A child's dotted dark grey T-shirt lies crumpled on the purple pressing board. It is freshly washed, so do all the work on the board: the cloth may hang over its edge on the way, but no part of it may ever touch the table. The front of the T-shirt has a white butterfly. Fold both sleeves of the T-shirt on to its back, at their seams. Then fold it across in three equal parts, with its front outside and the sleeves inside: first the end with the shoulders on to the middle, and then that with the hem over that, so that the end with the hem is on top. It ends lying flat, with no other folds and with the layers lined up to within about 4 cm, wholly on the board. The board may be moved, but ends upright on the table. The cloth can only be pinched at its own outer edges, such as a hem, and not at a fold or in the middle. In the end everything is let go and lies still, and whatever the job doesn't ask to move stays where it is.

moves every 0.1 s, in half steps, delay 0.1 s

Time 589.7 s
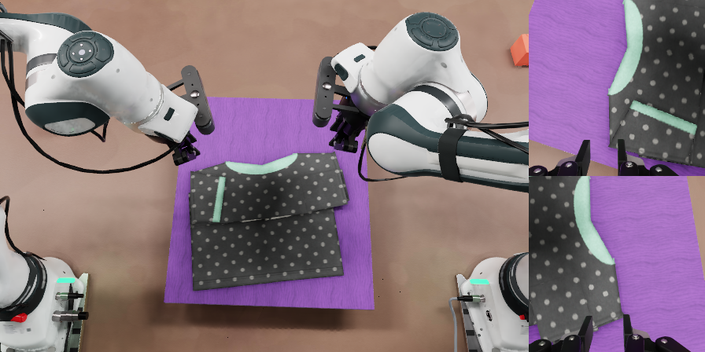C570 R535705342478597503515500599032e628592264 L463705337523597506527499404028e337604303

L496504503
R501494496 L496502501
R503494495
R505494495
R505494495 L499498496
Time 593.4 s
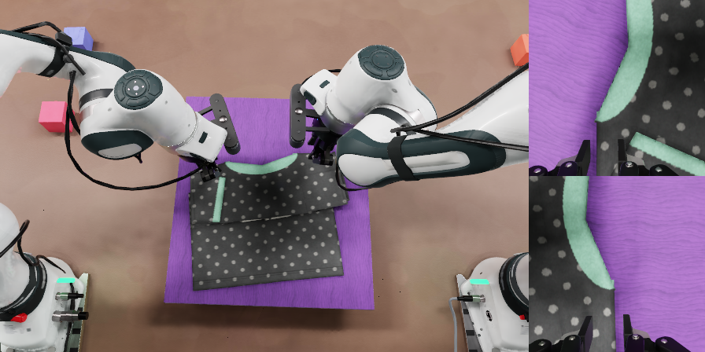C570 R526727344480598502504499600032e615595285 L471729337522598504530497405028e366597305

R471534510 L510518515508504501500e539496490
R471528508 L508514513508504501500e533496489
R471524508 L508508513508504501500
R471520510 L508504515508504501500
R471518510 L506502515508504501500
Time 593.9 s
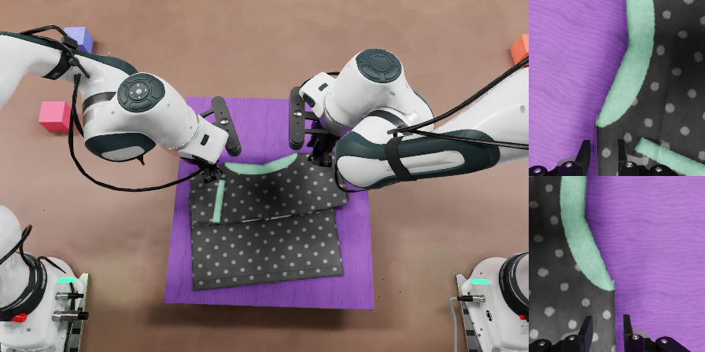C570 R526730344480598501503499600032e614596287 L471731337522598504530497405028e369597305

R473516510 L506502513508504501500
R475518508 L506502511508504501500
R482516504496500503468 L503502510506502501471
R490512501498500502468 L501502508504502501471
R498506502498500500470 L499500504502502502473
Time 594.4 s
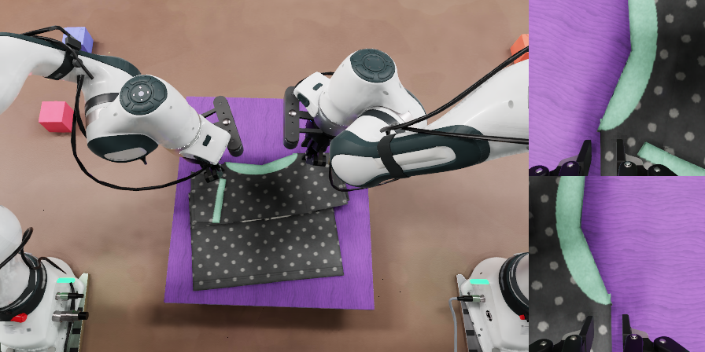C570 R522732345478598501503500600021e613597290 L473732338522597506529500404019e371597304

R504498501500500500488 L498500502500500500488
R508496499500500500489 L498500500498500498488
R510496497500500500489 L498500498498500498488
R510496497500500500489
R508496497 L499500496
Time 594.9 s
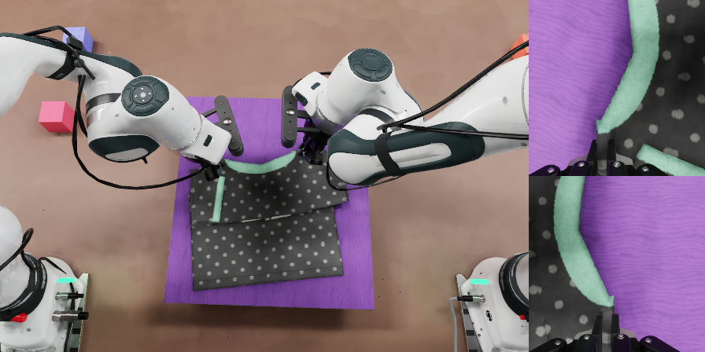C570 R521732346477597500503500600011e612598291 L472732339521597507529501404012e372597303

R507498495 L499500496
R507498495 L499500496
R507498495 L499500496
R507496495 L499500496
R507496495 L499500496
R507496495 L501500494
R505496495 L501500492
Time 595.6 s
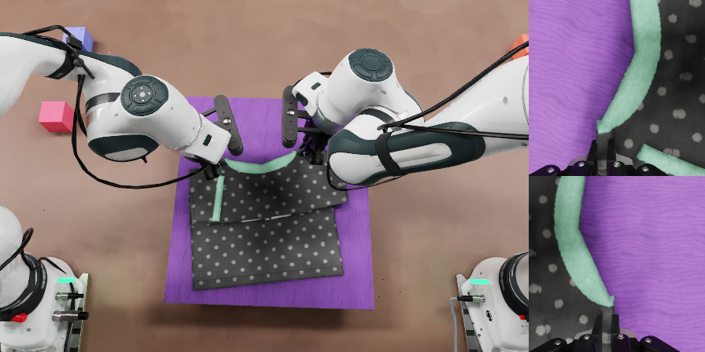C570 R522732346477597500503500600011e612598291 L472732339521597508529501404012e372597303

R504496497 L501500492
L501500492
L499500492
R498496500 L499500494
R496498501 L499502496
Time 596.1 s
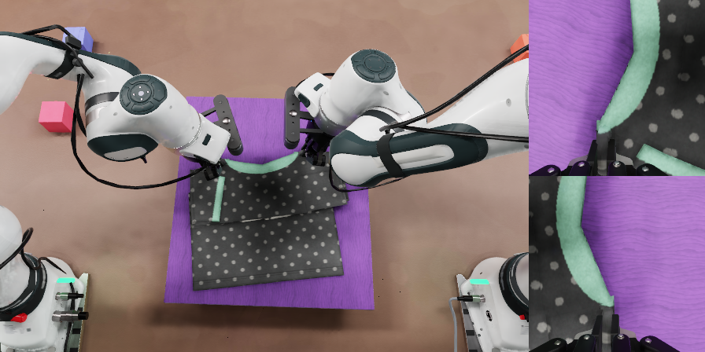C570 R523732345477597500503500600011e612597290 L472732339522597507529500404012e371597304

hold
hold
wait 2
R500478498 L502480498
R501458492 L503458494
R506424485500502500490 L505426491500502502490
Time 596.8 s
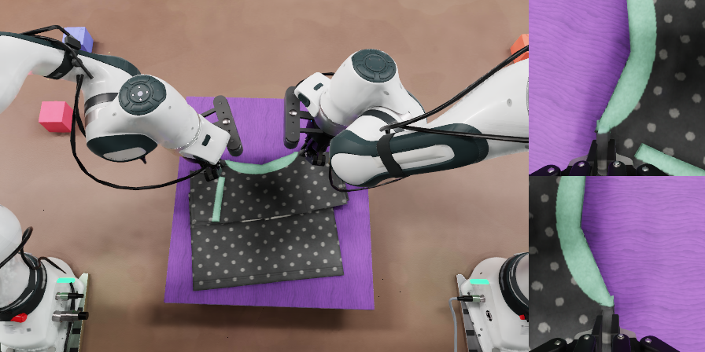C570 R522731345477597500503500600011e613597289 L473731338522597506528500404012e369597304

R511398480 L505404491
R518378485501504496490 L512388500498502498490
R525370490501506496490 L518380512497502496490
R529372504501510494490 L524386525497502494490
R532376516499514494490 L527394533497504494490
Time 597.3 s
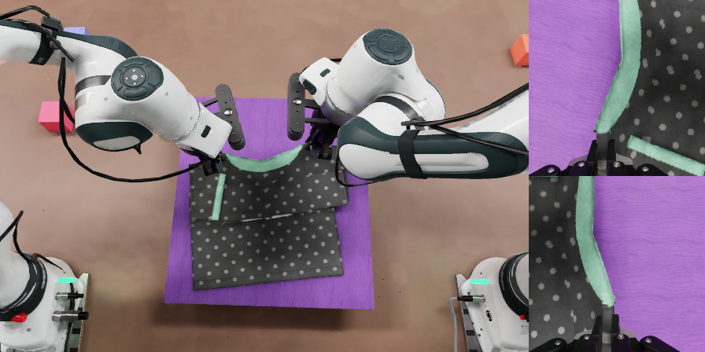C570 R524713342478598501504500600011e620593277 L475715337522597506524501403012e359598304

R541386533499516492490 L537414547499508492490
R547394546499516490490 L545428558501512492490
R555408563498518488490 L560454570499512492490
R563420576500518484490 L571474577497514492490
R565438588501520482490 L582496581497514490490
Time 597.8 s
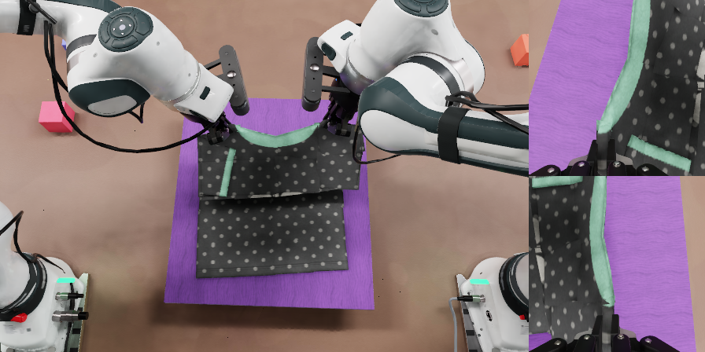C570 R532693346482598502510500599011e627592266 L481701347530595506519500402012e354601309

R566452594501520480490 L587508587496512488490
R551474592501516480490 L576524582498508488490
R539492589501512482490 L563534576499506490490
R518516586499510482490 L550546566497504490490e545538558
R504536586498508484490 L541554559496504488490
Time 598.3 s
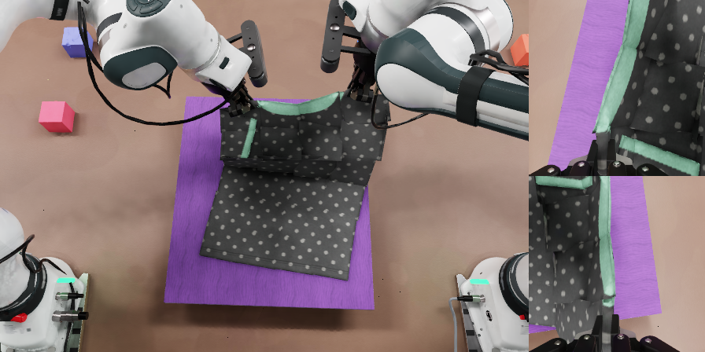C570 R543684357490599504517497598011e627592267 L492706363536593504512499401012e364606319

R496546587498508484490 L534562556496504488490
R494552590498508484490 L532568554496504488490
R494544584498508486490 L530558544496504488490
R492538574498506488490 L529544536497504490490
R494524559501506490490 L528522524497504494490
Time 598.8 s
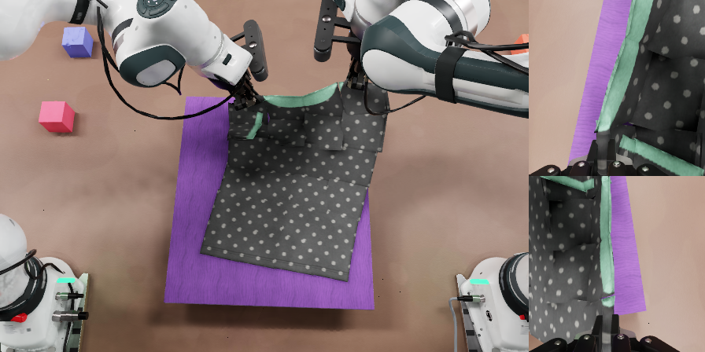C570 R543691366496600503519497598011e623593277 L495719373542591502511497401012e368613328

R496514547501506492490 L523506517
R499508538501506492490 L520494511
R503506534501506494490 L518490510
R503506534501506494490 L515492508
R504508532501506494490 L513492506
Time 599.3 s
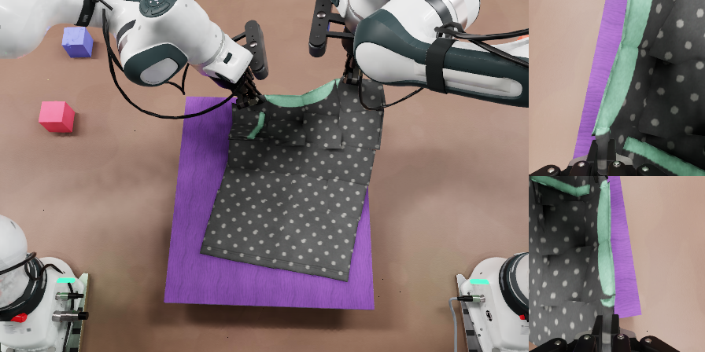C570 R542692369497600503519498598011e621593281 L496721374544590500510495401012e368617332

R502510530501504494490 L509494507
R499510522 L503498506
R498508512 L499500504
R497504505 L496502503
L496502501
